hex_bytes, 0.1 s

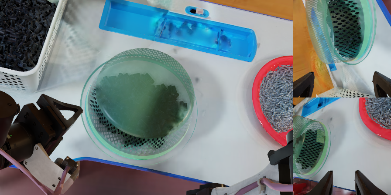R 337 647 195, -35 60 72, 82 57 -8, 25. L -41 650 239, 64 56 52, -43 83 -35, 70. Camera 759, 14 90 41, 99 -15 0

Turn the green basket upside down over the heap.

done
